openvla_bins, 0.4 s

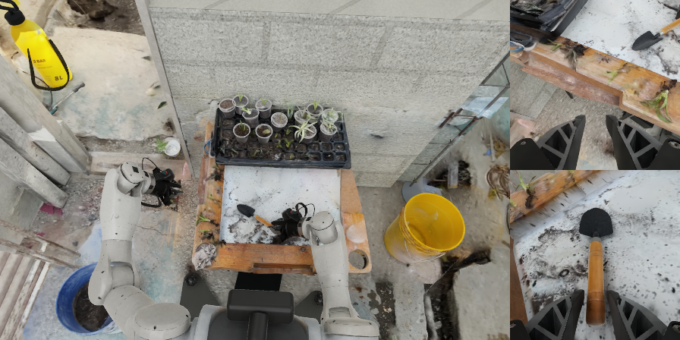R 68 222 1328, -71 7 70, 54 -58 61, 25. L -285 73 1269, 49 19 85, 40 81 -42, 22. Camera 1296, 2 -47 -88

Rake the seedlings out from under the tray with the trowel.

128 128 129 128 128 129 0 128 128 128 128 128 128 69
